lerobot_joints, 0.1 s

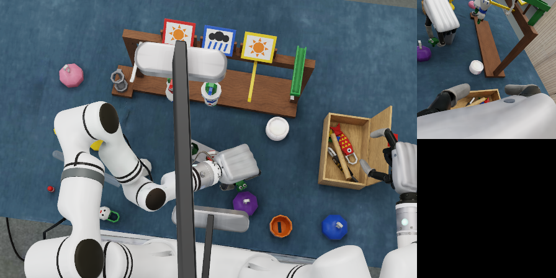R joints 27 -66 -32 -111 -73 113 7, 309 -326 238, 44 70 -57, 89 -25 38, 52, tips -3 86 134, -15 130 153, -14 79 81, -30 80 71, -46 83 61. L joints -81 -99 4 -109 34 59 57, 239 -52 66, -30 -17 -94, 56 -83 -2, 32, tips 0 89 125, 20 119 148, 18 80 81, 34 81 71, 54 79 71. Camera -4 -1 1354, 26 3 -97, 11 -99 0
{"right_j1.pos": 27.3, "right_j2.pos": -65.8, "right_j3.pos": -31.7, "right_j4.pos": -111.4, "right_j5.pos": -73.0, "right_j6.pos": 112.6, "right_j7.pos": 6.8, "right_grip.pos": 53, "right_thumb_x.pos": -3.0, "right_thumb_y.pos": 86.5, "right_thumb_z.pos": 134.1, "right_index_x.pos": -15.0, "right_index_y.pos": 130.5, "right_index_z.pos": 153.1, "right_middle_x.pos": -13.9, "right_middle_y.pos": 79.2, "right_middle_z.pos": 80.9, "right_ring_x.pos": -30.4, "right_ring_y.pos": 79.8, "right_ring_z.pos": 70.7, "right_little_x.pos": -45.9, "right_little_y.pos": 83.0, "right_little_z.pos": 61.2, "left_j1.pos": -80.8, "left_j2.pos": -99.2, "left_j3.pos": 3.5, "left_j4.pos": -109.2, "left_j5.pos": 34.1, "left_j6.pos": 58.9, "left_j7.pos": 57.1, "left_grip.pos": 33, "left_thumb_x.pos": 0.3, "left_thumb_y.pos": 89.5, "left_thumb_z.pos": 125.4, "left_index_x.pos": 20.4, "left_index_y.pos": 119.5, "left_index_z.pos": 147.5, "left_middle_x.pos": 17.9, "left_middle_y.pos": 79.8, "left_middle_z.pos": 81.5, "left_ring_x.pos": 33.5, "left_ring_y.pos": 80.8, "left_ring_z.pos": 70.6, "left_little_x.pos": 54.4, "left_little_y.pos": 79.1, "left_little_z.pos": 70.8}

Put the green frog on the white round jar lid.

{"right_j1.pos": 27.3, "right_j2.pos": -65.8, "right_j3.pos": -31.7, "right_j4.pos": -111.4, "right_j5.pos": -73.0, "right_j6.pos": 112.6, "right_j7.pos": 6.8, "right_grip.pos": 59, "right_thumb_x.pos": -2.9, "right_thumb_y.pos": 87.1, "right_thumb_z.pos": 133.4, "right_index_x.pos": -15.0, "right_index_y.pos": 130.3, "right_index_z.pos": 153.1, "right_middle_x.pos": -13.9, "right_middle_y.pos": 79.2, "right_middle_z.pos": 80.9, "right_ring_x.pos": -30.4, "right_ring_y.pos": 79.8, "right_ring_z.pos": 70.7, "right_little_x.pos": -45.9, "right_little_y.pos": 83.0, "right_little_z.pos": 61.2, "left_j1.pos": -84.0, "left_j2.pos": -100.4, "left_j3.pos": 0.7, "left_j4.pos": -104.5, "left_j5.pos": 29.0, "left_j6.pos": 57.4, "left_j7.pos": 54.0, "left_grip.pos": 0, "left_thumb_x.pos": 0.4, "left_thumb_y.pos": 89.4, "left_thumb_z.pos": 125.5, "left_index_x.pos": 20.4, "left_index_y.pos": 119.4, "left_index_z.pos": 147.5, "left_middle_x.pos": 17.9, "left_middle_y.pos": 79.8, "left_middle_z.pos": 81.5, "left_ring_x.pos": 33.5, "left_ring_y.pos": 80.8, "left_ring_z.pos": 70.6, "left_little_x.pos": 54.4, "left_little_y.pos": 79.1, "left_little_z.pos": 70.8}
